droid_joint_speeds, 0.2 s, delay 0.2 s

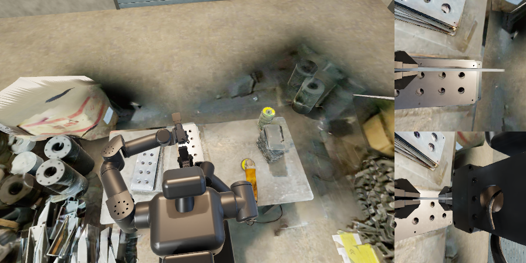R joints -6 -13 42 -134 -49 53 -70, 394 4 193, 86 8 -50, 11 -99 2, 5. L joints -81 27 -90 -100 145 8 82, 480 13 190, 34 2 -94, 12 -99 2, 5. Camera -185 -43 1363, 52 -3 -85, -10 -99 -2

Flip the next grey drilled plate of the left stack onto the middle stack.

[0.07, -0.27, -0.06, -0.03, -0.18, -0.43, 0.17, 1.00, -0.06, -0.28, -0.07, 0.27, 0.06, 0.04, 0.17, 0.64]
